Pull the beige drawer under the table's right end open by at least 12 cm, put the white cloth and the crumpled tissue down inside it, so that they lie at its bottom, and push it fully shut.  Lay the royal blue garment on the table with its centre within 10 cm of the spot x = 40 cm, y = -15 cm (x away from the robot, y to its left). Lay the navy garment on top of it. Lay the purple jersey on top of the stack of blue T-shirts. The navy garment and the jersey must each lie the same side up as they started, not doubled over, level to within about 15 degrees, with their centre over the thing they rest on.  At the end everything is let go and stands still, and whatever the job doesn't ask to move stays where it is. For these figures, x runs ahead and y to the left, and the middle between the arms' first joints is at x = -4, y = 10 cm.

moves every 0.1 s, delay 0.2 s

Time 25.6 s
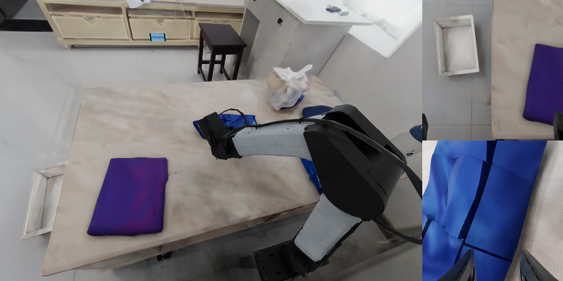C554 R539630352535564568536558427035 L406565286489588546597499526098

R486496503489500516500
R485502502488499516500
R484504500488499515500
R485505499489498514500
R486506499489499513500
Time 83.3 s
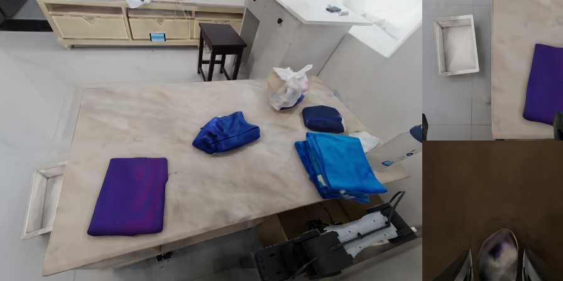C554 R665731293545581538524530408040 L406565286489588546597499526098

R510495503501502498500
R509495502
R507495502
R505496502
R505496502
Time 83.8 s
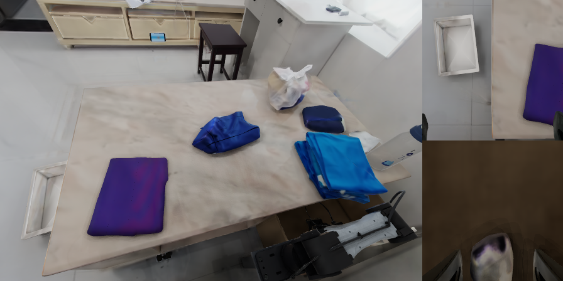C554 R666731293546580538523531408055 L406565286489588546597499526098

R505496502
R505496502
R505496501
R505496501
R505496501
R504496502
R504497502
R504497501
R503498500
hold
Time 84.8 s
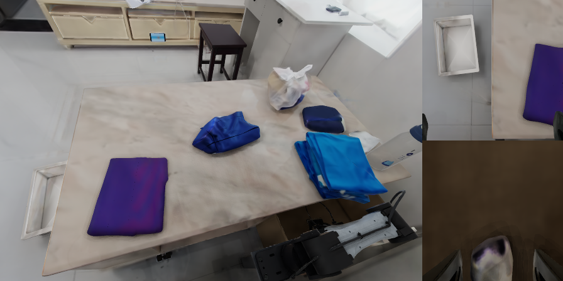C554 R666730293547580538522531407055 L406565286489588546597499526098

hold
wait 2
R483484496498498505500
R467467492496496510500
R456455489494495513500
R452454489494494514500
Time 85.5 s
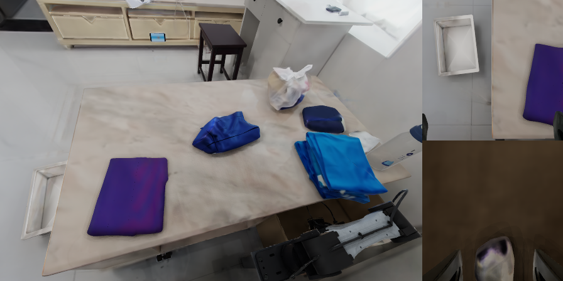C554 R666728293547580538522531407055 L406565286489588546597499526098

R450454487493494514500
R450453486493494514500
R456448487493494512500
R462446488493494510500
R466444488494494509500
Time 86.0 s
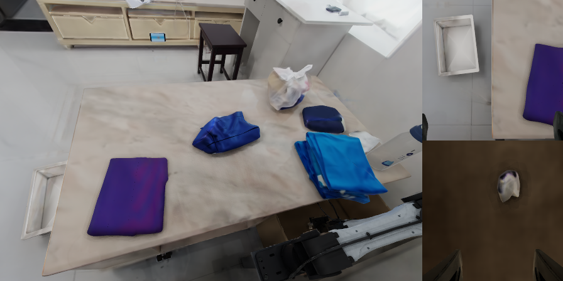C554 R649707289528590533520528406055 L406565286489588546597499526098

R467444488494495509500
R473442489494496506500
R479441490495496503500
R487439491496497500500
R489440491496497500500
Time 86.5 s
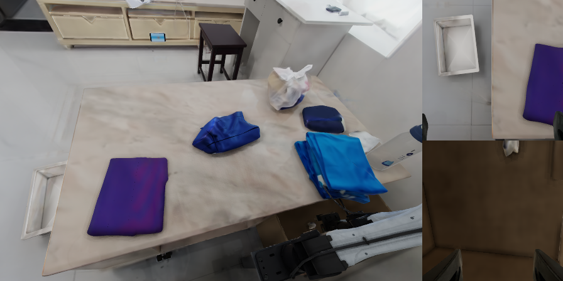C554 R635677284512596526521523405055 L406565286489588546597499526098

R490441490496498500500
R493441491496498499500
R503438493495494497500
R509436493494490495500
R512436493493486494500
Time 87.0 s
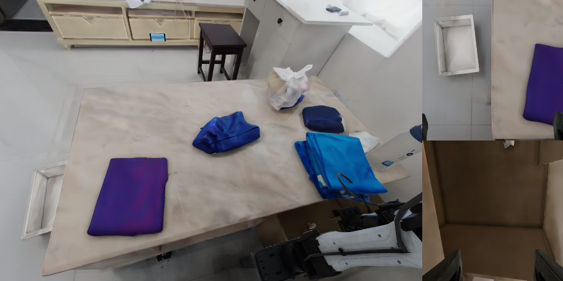C554 R630652281510597522522519404055 L406565286489588546597499526098

R511437492492483495500
R512438496490481495500
R514438501489479494500
R516446518491480491500
R517455534493481488500
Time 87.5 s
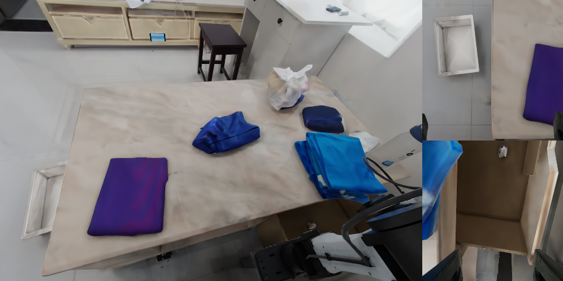C554 R633620278513598514539509408055 L406565286489588546597499526098

R513475541496487490500
R510491539496492493500
R509503537496497495500
R509504526497500497500
R510504527498501497500
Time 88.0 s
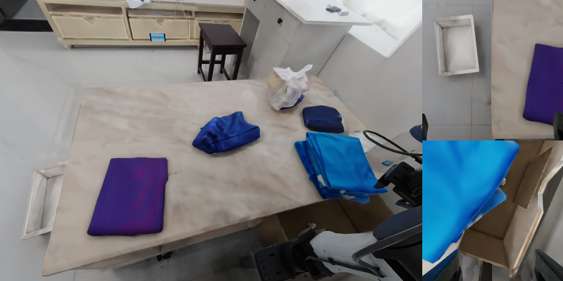C554 R638604293526595514559496420055 L406565286489588546597499526098

R512504532499500495500
R512505541499499494500
R508506528498500497500
R509506528498501496500
R512506533498500495500
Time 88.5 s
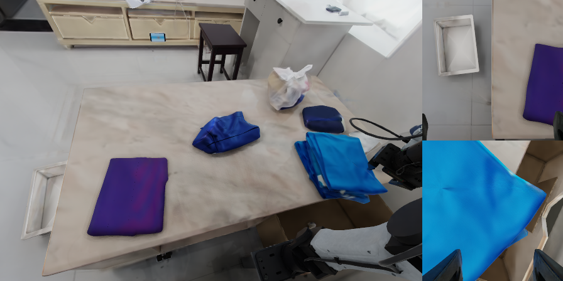C554 R642603307534593517562491422055 L406565286489588546597499526098

R513506542499499494500
R510508529498500496500
R512508528498500496500
R516506532498499494500
R519507540498498493500
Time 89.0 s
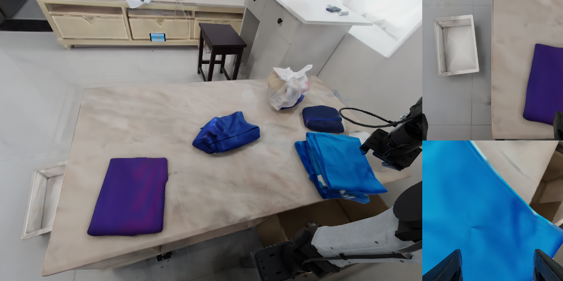C554 R645603320540589519564487424055 L406565286489588546597499526098

R513510528497499495500
R515510527497499496500
R519508531497499495500
R524508539498498494500
R516512528497498496500
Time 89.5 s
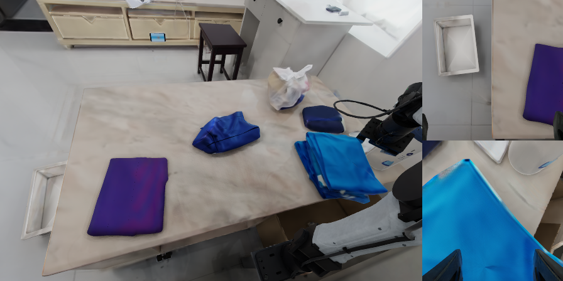C554 R651602334548585522565482426055 L406565286489588546597499526098

R518512526496498496500
R522510529497497495500
R527511537497496493500
R519515526496497496500
R520516525495496496500
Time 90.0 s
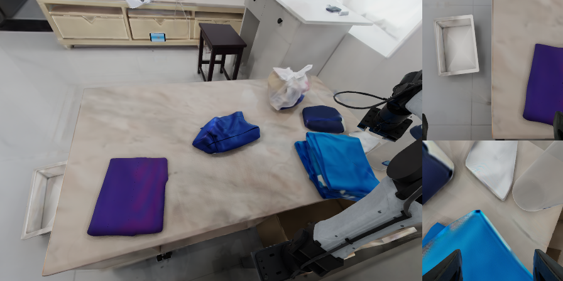C554 R660601347555580525565478427055 L406565286489588546597499526098

R524513528496496495500
R530513534496496494500
R522516523495497496500
R523520523495497496500
R526520526496497495500
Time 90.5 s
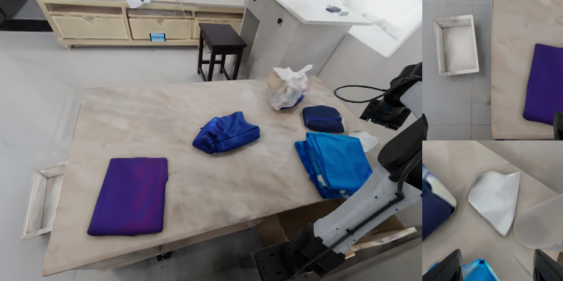C554 R670600358560575528566474429055 L406565286489588546597499526098

R531522532497496494500
R522525522495497496500
R517536517492497499500
R516544516491498501500
R516551516490498502500
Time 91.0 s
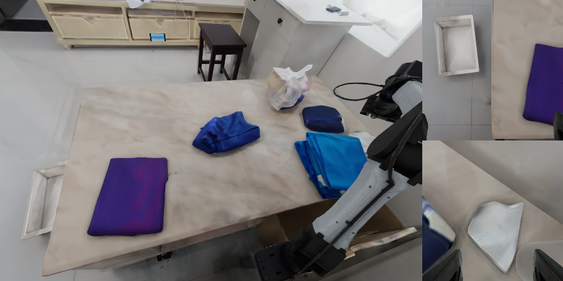C554 R679602369564570531566469432055 L406565286489588546597499526098

R511550510490499503500
R506548505490499504500
R504541502492499503500
R503538502493499503500
R502539501493500503500
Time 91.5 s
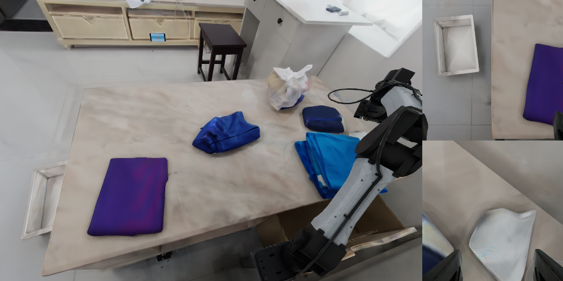C554 R683612374563573528568466435055 L406565286489588546597499526098

R502539501493500503500
R501537499492500503500
R501535498493500503500
R501533498493500503500
R501533498493500503500
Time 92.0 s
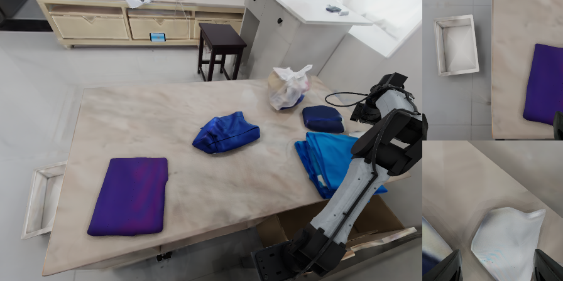C554 R684617375562574526569465436055 L406565286489588546597499526098

R501534499493500503500
R500533498494499503500
R500530497494499502500
R499528497494500502500
R499528497494500503500
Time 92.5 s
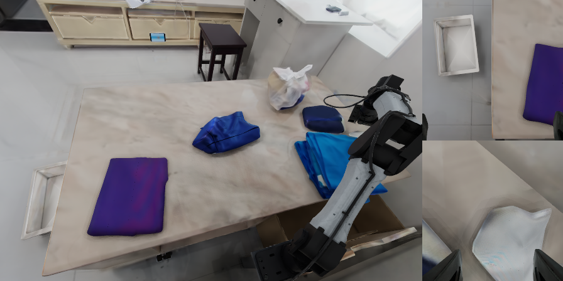C554 R684621376561575525569464437055 L406565286489588546597499526098

R499528496495500503500
R500527496495500503500
R499524497495500502500
R498519497496500502500
R499509498
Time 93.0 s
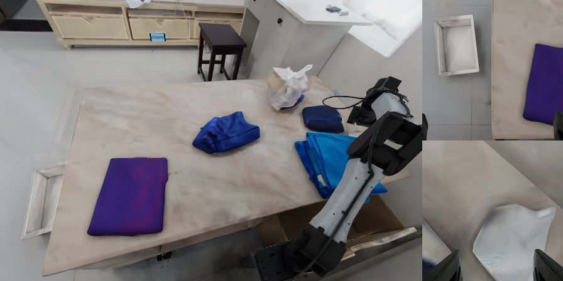C554 R684624376561576523569464438055 L406565286489588546597499526098

hold
R500498499
R500497500
R500498500
R500497501
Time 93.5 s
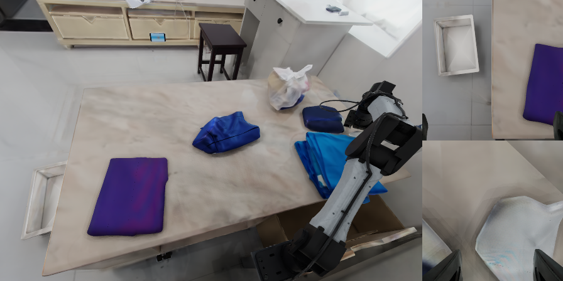C554 R684628375559578521570463439055 L406565286489588546597499526098

R500497501
R501497501
R501497501
R501497501
R501498501
R505498503500492499500
R509500504500484498500
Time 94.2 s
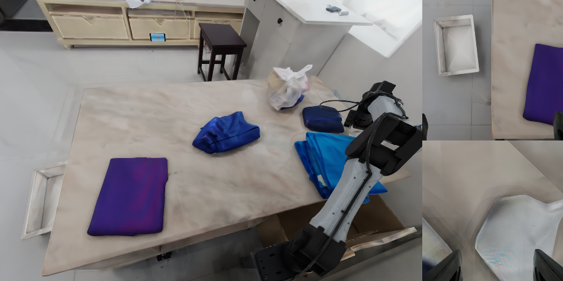C554 R684628375559578521570463439055 L406565286489588546597499526098

R509506505499479500500
R506513498495479502500
R502514499496484503500
R497522500496490504500
R493527501497493505500
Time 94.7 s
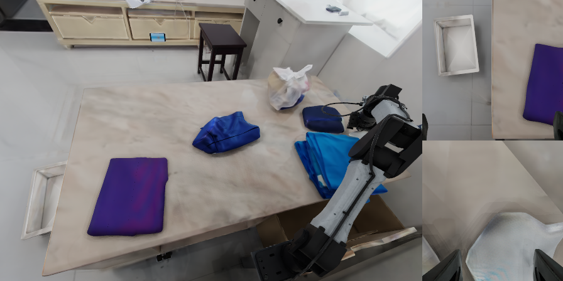C554 R688629376557577529578460451055 L406565286489588546597499526098

R494531499497496505500
R495526499498497505500
R495524498498498504500
R495524498498498504500
R495522497498499504500
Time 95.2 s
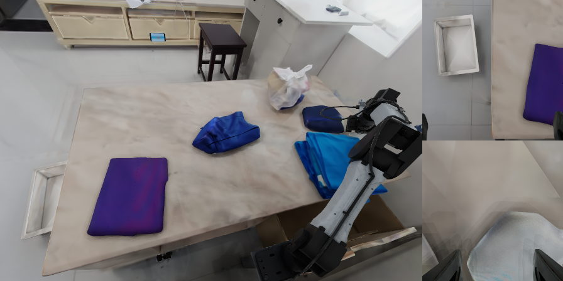C554 R688633376554579530581460457055 L406565286489588546597499526098

R495521497498499504500
R495519497498499504500
R493518499499499504474
R491518500499499504474
R490518500499499503488
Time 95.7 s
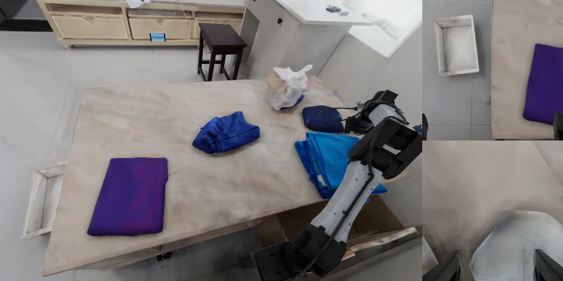C554 R688635376553579529582460458049 L406565286489588546597499526098

R489519500499499503478
R488517501499499504478
R488512502499499503482
R489510502500499503478
R491510501500499503488
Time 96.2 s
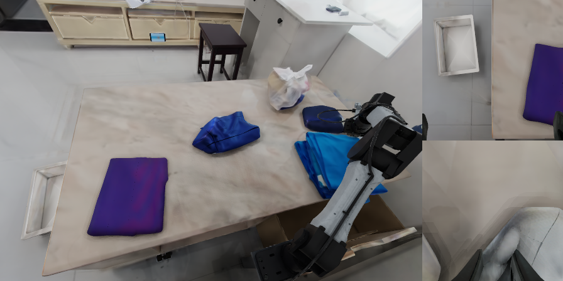C554 R687638376553580529582461458017 L406565286489588546597499526098

R492510500500500503489
R492509500500500503489
R492509500500500503490
R492508500500500503490
R493506499
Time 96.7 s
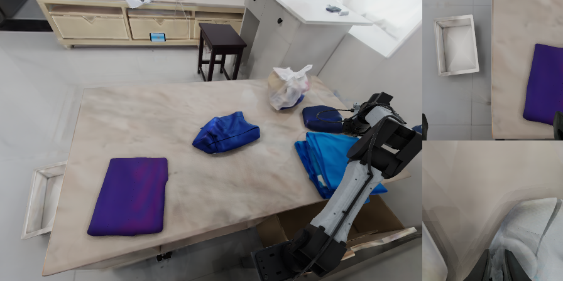C554 R686638376553580529582461459011 L406565286489588546597499526098

R493505499
R495505500
R496504500
R497504500
R496504500
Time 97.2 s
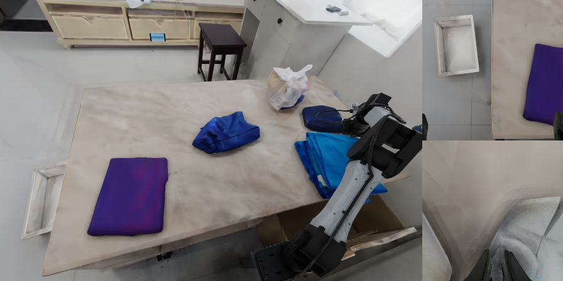C554 R686639376553580529582461458011 L406565286489588546597499526098

R497504500
R497504501
R498503501
R498503501
R499503501
R499502501
R499502501
R499502501
R499502501
R500502501
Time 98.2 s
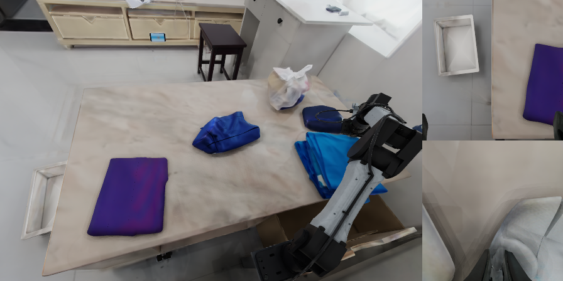C554 R685639376552580529582462458011 L406565286489588546597499526098

R500502500
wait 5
R501489501501500499490
R502476503503500497490
R503461504505500495490
R504446505507500494490
R504425505510500491490
R507427503510501490490
R511409503512502487490
R514417502511503487490
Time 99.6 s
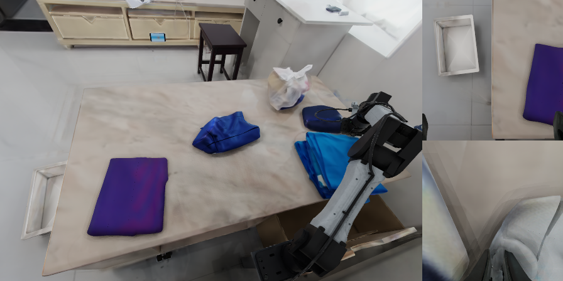C554 R682637377549581532585465460011 L406565286489588546597499526098

R515429500510504488490
R504421494509505490490
R504430493507506491490
R497411491509507491490
R502419493509507490490
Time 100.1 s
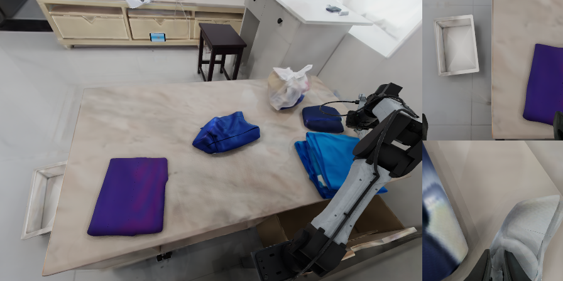C554 R681627378550579536584465459011 L406565286489588546597499526098

R507428494509506490490
R497426484508508492490
R484420473506510495490
R488422478507510493490
R501425489510508489490
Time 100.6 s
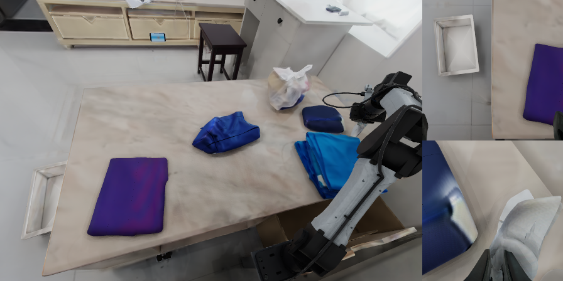C554 R674616375548580535584468457011 L406565286489588546597499526098

R503439478508510492490
R498451465505512496490
R494447457505514497490
R499442466507513494490
R502443464508513494490
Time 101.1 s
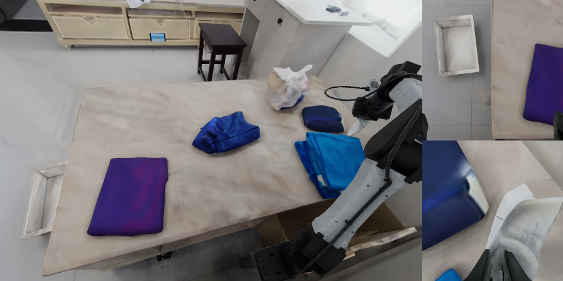C554 R666607369546582534583473452011 L406565286489588546597499526098

R501453457507514496490
R498460450506514498490
R504460458506513496490
R505460458507513496490
R502463456507513497490
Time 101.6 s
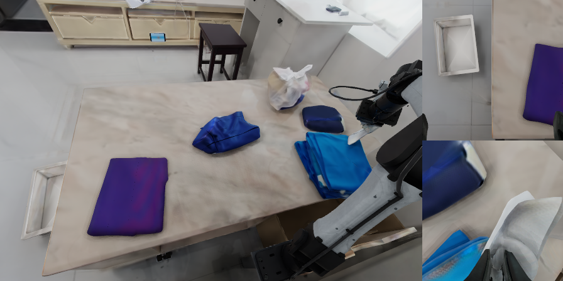C554 R659602357544585530580479443011 L406565286489588546597499526098

R499465450506513499490
R502463460507512497490
R502464461507512496490
R499467458506512497490
R497470451506513499490
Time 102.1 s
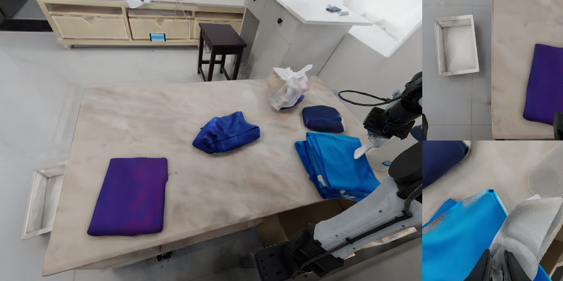C554 R654600343540588526575485435011 L406565286489588546597499526098

R502468461506511496490
R501468461506511496490
R498472458505511497490
R496474451505512499490
R501472462505510496490
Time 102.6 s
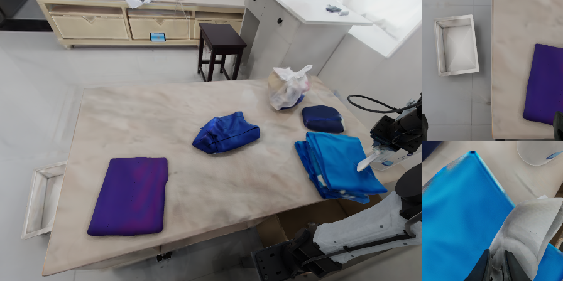C554 R649599328535591524568493427011 L406565286489588546597499526098

R500474463505510496490
R497477459504510497490
R494479452504512499490
R499476463504510496490
R498480464504510496490
